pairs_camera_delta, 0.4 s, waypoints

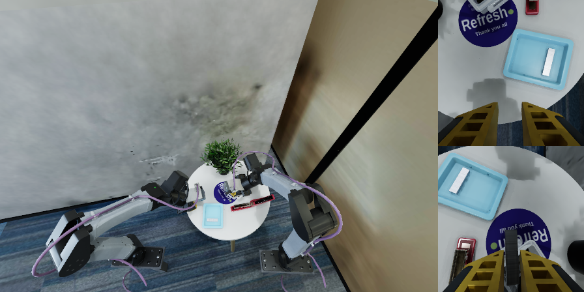R 63 217 860, -63 50 59, -30 -86 41, 12. L -113 258 811, 50 41 76, 24 78 -57, 20. Camera 884, -2 -64 -77

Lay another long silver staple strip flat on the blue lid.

R: position x=-50 y=+31 z=-25 rotation rx=-4.1 ry=+5.8 rz=+10.3 grip=-7 | L: position x=-30 y=-15 z=-8 rotation rx=-3.9 ry=-2.3 rz=-2.6 grip=-1
